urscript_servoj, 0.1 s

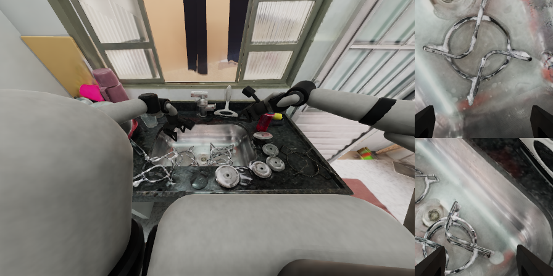R joints -53 62 -50 -114 63 39 -14, 547 -119 148, 46 54 -71, 76 -66 -1, 53. L joints -48 57 -49 -103 -14 6 -80, 505 203 53, -5 -12 -99, -91 41 0, 70. Torso joints 699. Base. Camera 64 58 488, 69 -1 -72, 0 -100 1
servoj([-0.9255, 1.0749, -0.8784, -1.9829, 1.0939, 0.6766, -0.2411]) # right
rq_move(104) # right
servoj([-0.8383, 0.9986, -0.8615, -1.8040, -0.2400, 0.1051, -1.3891]) # left
rq_move(58) # left
set_torso([0.699])
set_base([0.000, 0.000, 0.0000])

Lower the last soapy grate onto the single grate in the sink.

rq_move(103) # right
servoj([-0.8909, 1.0828, -0.8737, -1.9155, -0.1458, 0.2746, -1.3960]) # left
rq_move(49) # left
set_base([0.000, 0.000, 0.0004])
